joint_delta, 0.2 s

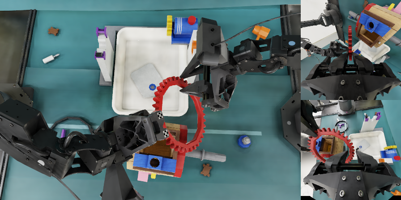R joints -10 -16 33 17 30 -17, 44 -67 223, -2 69 -72, 99 -6 -9, 30. L joints -24 2 5 47 60 38, -61 -3 276, 40 -65 -65, -2 70 -71, 12. Camera -176 0 785, 30 2 -95, 3 -100 -1

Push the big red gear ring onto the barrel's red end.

R500500500500500500502 L500500500500500501488
